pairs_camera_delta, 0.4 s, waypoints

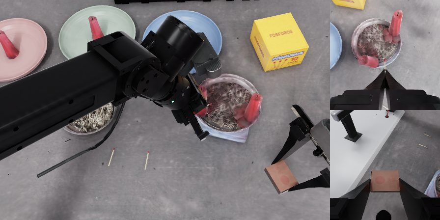R 206 109 585, -66 59 46, -41 -80 45, 48. L 61 -6 641, 49 23 84, 40 79 -45, 1. Camera 705, -6 -46 -88

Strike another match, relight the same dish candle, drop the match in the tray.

R: position x=+0 y=+0 z=+0 rotation rx=-0.1 ry=+0.0 rz=+0.0 grip=-7 | L: position x=-60 y=+6 z=+15 rotation rx=+0.9 ry=+0.7 rz=+0.2 grip=-1
